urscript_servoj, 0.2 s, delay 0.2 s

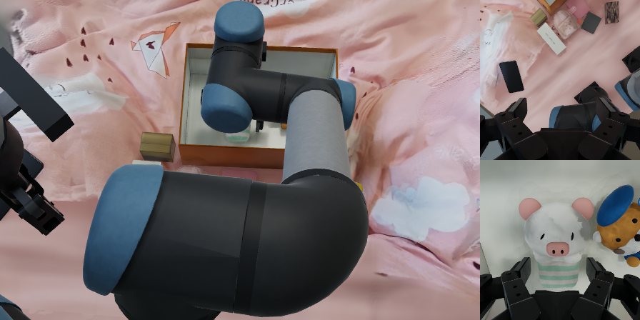R joints -184 -65 110 -125 -91 -5, 519 -53 30, -17 0 -99, 2 -100 0, 68. L joints -213 -125 97 -62 -89 8, 242 157 462, 0 0 -100, -65 -76 0, 85. Camera 83 -93 1071, 33 3 -94, 8 -100 0
servoj([-3.2119, -1.1426, 1.9233, -2.1806, -1.5866, -0.0822]) # right
rq_move(50) # right
servoj([-3.7189, -2.1882, 1.6996, -1.0821, -1.5620, 0.1378]) # left
rq_move(0) # left

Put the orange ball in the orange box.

servoj([-3.2210, -1.2568, 1.8927, -2.0419, -1.5872, -0.0915]) # right
rq_move(52) # right
